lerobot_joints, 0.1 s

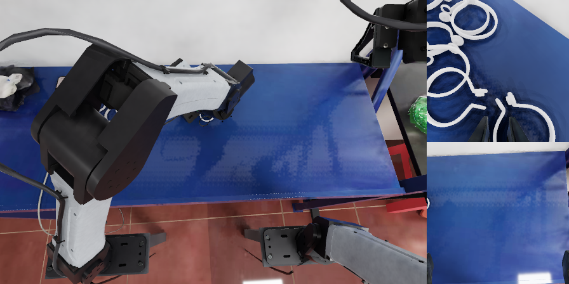R joints -13 77 97 -84 -6 -10, 271 -277 304, 45 0 -89, -2 -100 -1, 98. L joints -42 126 80 -41 -49 -86, 382 57 16, 53 54 -65, 71 -70 0, 17. Camera 51 -1 556, 34 -5 -94, -4 -100 3
{"right_j1.pos": -13.2, "right_j2.pos": 76.6, "right_j3.pos": 97.3, "right_j4.pos": -84.4, "right_j5.pos": -5.8, "right_j6.pos": -10.5, "right_grip.pos": 100, "left_j1.pos": -41.8, "left_j2.pos": 126.5, "left_j3.pos": 80.5, "left_j4.pos": -40.9, "left_j5.pos": -49.1, "left_j6.pos": -85.8, "left_grip.pos": 17}

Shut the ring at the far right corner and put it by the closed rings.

{"right_j1.pos": -13.2, "right_j2.pos": 76.6, "right_j3.pos": 97.3, "right_j4.pos": -84.4, "right_j5.pos": -5.8, "right_j6.pos": -10.5, "right_grip.pos": 100, "left_j1.pos": -41.9, "left_j2.pos": 126.1, "left_j3.pos": 80.8, "left_j4.pos": -41.7, "left_j5.pos": -49.2, "left_j6.pos": -85.8, "left_grip.pos": 17}
